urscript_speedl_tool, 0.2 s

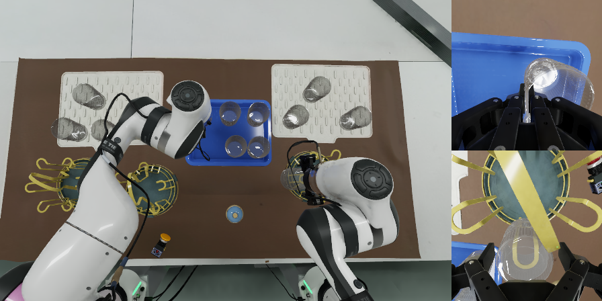R 263 712 -12, 3 100 -1, 12 -1 -99, 87. L -73 778 192, -1 100 7, -6 -7 100, 7. Camera 856, 2 99 12, 100 -2 0

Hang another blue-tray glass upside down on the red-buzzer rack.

speedl(in_tool([0.000, 0.001, -0.094, 0.00, 0.00, 0.02]), a=5) # right
rq_move(0) # right
speedl(in_tool([0.001, -0.002, -0.033, 0.00, 0.00, 0.00]), a=5) # left
rq_move(254) # left
